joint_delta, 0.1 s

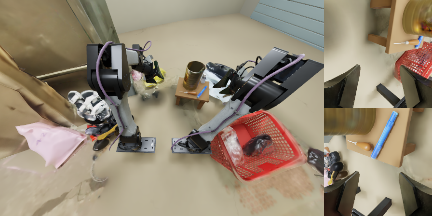R joints -48 115 88 -59 -46 -26, 325 -343 280, 57 45 -69, -13 -78 -61, 69. L joints 1 112 79 -30 39 -13, 419 40 269, 36 -63 -69, -9 -76 65, 69. Camera -81 -1 736, 50 2 -87, 2 -100 -2

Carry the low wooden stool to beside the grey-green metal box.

R481579540513427496499 L479567499610575440495
